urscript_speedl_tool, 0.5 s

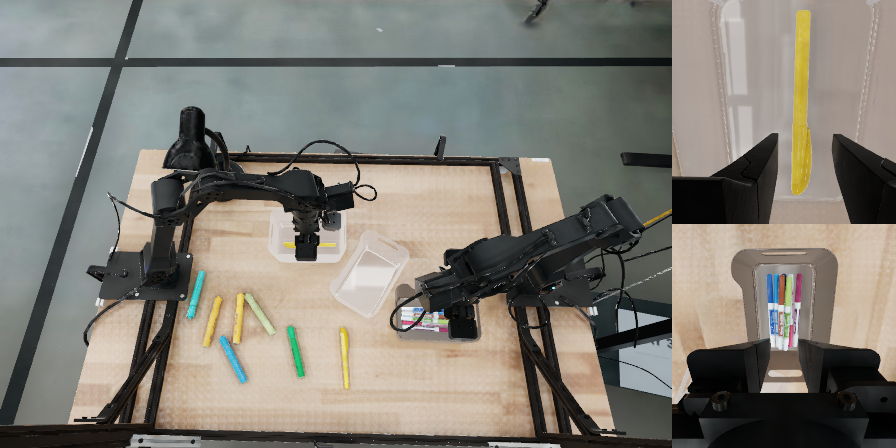R 248 856 225, 0 100 0, -5 0 -100, 24. L -65 962 423, 0 100 1, -1 1 -100, 27. Camera 1023, 0 90 43, 100 -1 0

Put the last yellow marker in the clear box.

speedl(in_tool([0.000, 0.000, 0.000, 0.00, 0.00, 0.00]), a=5) # right
rq_move(178) # right
speedl(in_tool([-0.002, 0.142, -0.081, 0.01, 0.04, 0.76]), a=5) # left
rq_move(187) # left
